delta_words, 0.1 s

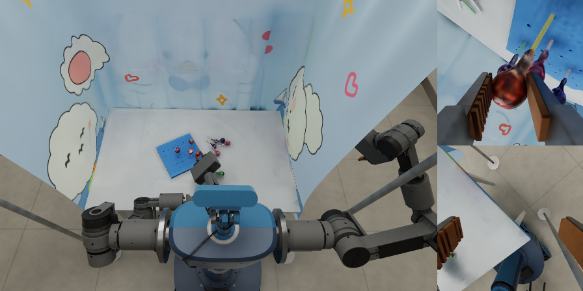R 520 847 475, -1 95 30, 71 22 -67, 68. L -75 1140 609, -31 44 85, -69 50 -51, 23. Camera 1229, 2 86 50, 100 -2 0

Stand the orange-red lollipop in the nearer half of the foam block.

R right 0 L left 1 down 1 away 1 tipaway 0 close 13
